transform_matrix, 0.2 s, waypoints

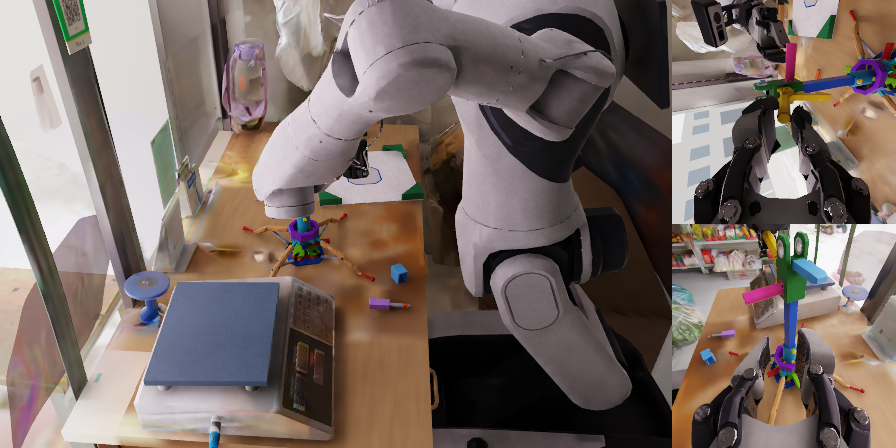R 365 -101 216, 18 98 -9, 98 -18 0, 26. L 372 49 277, 0 -92 -39, -10 39 -92, 12. Camera 245 1013 825, 6 -81 -58, -100 -7 0
right matrix: 0.017 0.983 0.184 0.365 0.087 -0.185 0.979 -0.101 0.996 -0.001 -0.089 0.216; gripper: 0.026
left matrix: -0.995 -0.103 -0.001 0.372 -0.040 0.388 -0.921 0.049 0.095 -0.916 -0.390 0.277; gripper: 0.012

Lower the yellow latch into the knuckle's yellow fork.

right matrix: 0.018 0.983 0.183 0.365 0.087 -0.184 0.979 -0.101 0.996 -0.002 -0.089 0.216; gripper: 0.027
left matrix: -0.996 -0.089 0.006 0.370 -0.032 0.298 -0.954 0.052 0.083 -0.950 -0.300 0.268; gripper: 0.000
